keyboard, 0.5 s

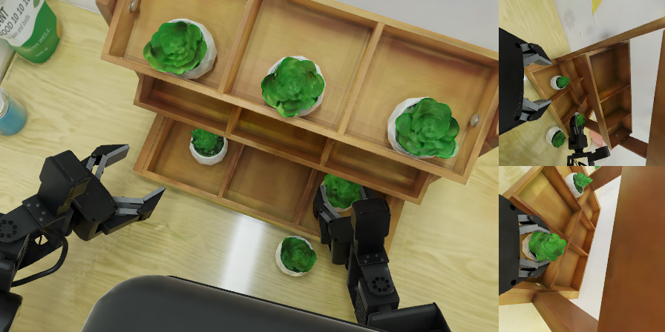R 149 861 159, -10 54 83, 99 0 12, 55. L -154 752 168, 64 53 55, 65 0 -76, 75. Camera 906, 0 97 23, 100 0 0

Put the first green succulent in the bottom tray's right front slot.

R> z19
